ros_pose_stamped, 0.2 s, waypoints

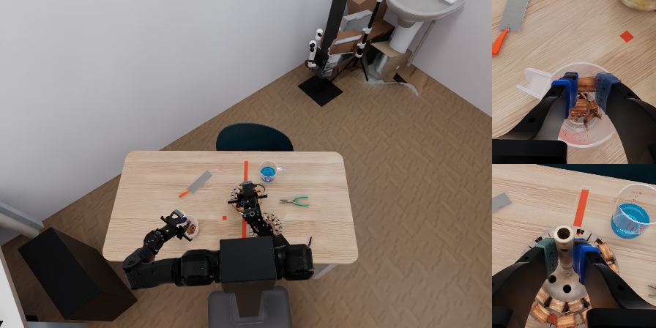R 367 -9 175, 83 8 -56, 11 -99 1, 14. L 259 256 125, 60 -49 -63, -64 -77 0, 17. Camera -161 -8 1370, 48 -1 -88, -6 -100 -2
right_pose: {position: {x: 0.3669, y: -0.0089, z: 0.1751}, orientation: {x: -0.882, y: -0.050, z: -0.469, w: 0.019}}
right_gripper: {position: 0.0142}
left_pose: {position: {x: 0.2588, y: 0.2556, z: 0.1252}, orientation: {x: 0.848, y: -0.305, z: 0.408, w: 0.144}}
left_gripper: {position: 0.0172}

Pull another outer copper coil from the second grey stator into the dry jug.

right_pose: {position: {x: 0.3679, y: -0.0111, z: 0.1782}, orientation: {x: -0.880, y: -0.043, z: -0.472, w: 0.020}}
right_gripper: {position: 0.0000}
left_pose: {position: {x: 0.2562, y: 0.2584, z: 0.1226}, orientation: {x: 0.850, y: -0.305, z: 0.405, w: 0.145}}
left_gripper: {position: 0.0000}
